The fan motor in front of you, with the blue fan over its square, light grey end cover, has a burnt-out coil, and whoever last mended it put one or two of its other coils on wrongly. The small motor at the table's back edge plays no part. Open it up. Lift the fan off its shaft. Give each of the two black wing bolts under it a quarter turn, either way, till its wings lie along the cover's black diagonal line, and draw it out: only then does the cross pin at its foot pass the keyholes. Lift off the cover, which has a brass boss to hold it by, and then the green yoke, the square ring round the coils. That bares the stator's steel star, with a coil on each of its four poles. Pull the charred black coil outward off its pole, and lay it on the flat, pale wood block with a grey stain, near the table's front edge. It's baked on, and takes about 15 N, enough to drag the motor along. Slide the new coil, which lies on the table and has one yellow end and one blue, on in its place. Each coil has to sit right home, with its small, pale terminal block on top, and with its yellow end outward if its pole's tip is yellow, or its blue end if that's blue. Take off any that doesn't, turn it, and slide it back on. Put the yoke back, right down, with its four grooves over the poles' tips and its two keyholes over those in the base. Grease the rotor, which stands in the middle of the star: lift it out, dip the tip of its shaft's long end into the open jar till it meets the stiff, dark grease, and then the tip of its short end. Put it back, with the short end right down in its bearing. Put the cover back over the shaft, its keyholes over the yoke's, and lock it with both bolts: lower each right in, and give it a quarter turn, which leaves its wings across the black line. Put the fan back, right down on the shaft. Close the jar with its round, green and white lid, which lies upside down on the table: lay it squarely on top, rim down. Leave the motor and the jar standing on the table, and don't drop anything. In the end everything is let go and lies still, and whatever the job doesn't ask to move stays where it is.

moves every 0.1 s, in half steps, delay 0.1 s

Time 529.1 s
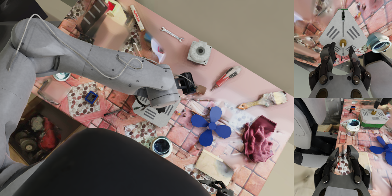C581 R544750218417534544547499588023e597652167 L512746287500600500528500404038e438660304

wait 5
L499518498
L498534496
L495540496
L496536497
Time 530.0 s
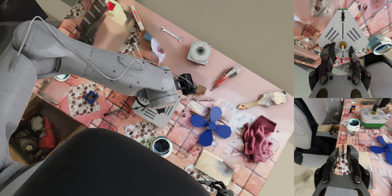C581 R544750217417534544547499588023e597652167 L512751286500600500528500404038e439661303

L497522499500500500462
L499508498500500500462
L500502500500500500476e506494503
L500502500500500500477e506494503
